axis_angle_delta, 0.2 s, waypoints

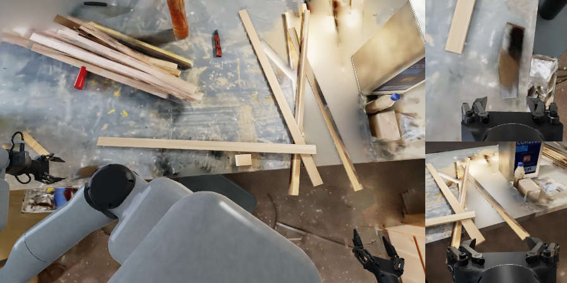R 294 -469 245, 76 27 -59, 34 -94 0, 89. L -145 583 100, 10 -9 -99, -69 -72 0, 71. Camera 111 12 972, 21 14 -97, 56 -83 0

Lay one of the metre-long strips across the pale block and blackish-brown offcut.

left position: -1.0 1.1 0.8; rotation: -0.02 0.01 1.00 0.9; gripper: 7.2
